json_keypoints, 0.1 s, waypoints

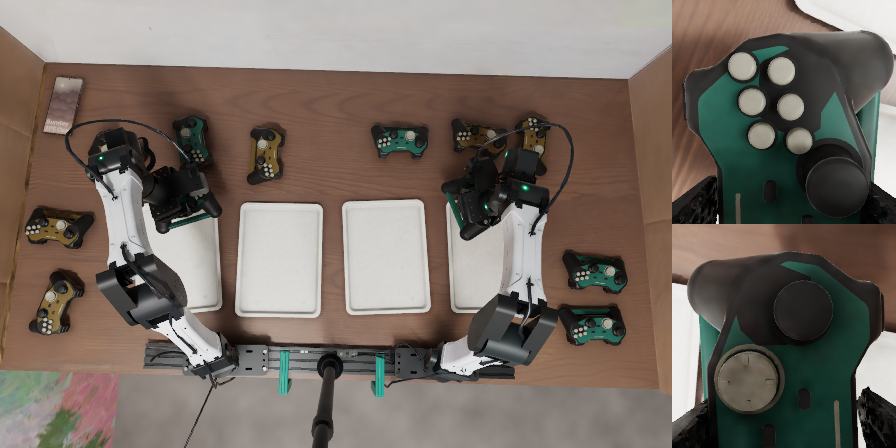R 376 -323 130, 19 9 -98, 28 -96 -3, 63. L 362 352 129, -2 -25 -97, -93 -36 11, 63. Camera 142 8 1147, 17 -1 -99, 2 -100 1
{"right": {"points": [353.5, -334.0, 247.6, 364.2, -283.6, 131.5, 387.8, -363.3, 128.9]}, "left": {"points": [364.9, 382.7, 245.3, 324.0, 337.3, 133.9, 401.0, 367.2, 124.5]}}

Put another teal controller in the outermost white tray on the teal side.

{"right": {"points": [343.9, -279.1, 257.4, 355.1, -244.7, 141.0, 374.3, -282.7, 139.4]}, "left": {"points": [355.2, 427.2, 243.9, 331.3, 388.7, 130.9, 371.9, 395.3, 127.6]}}
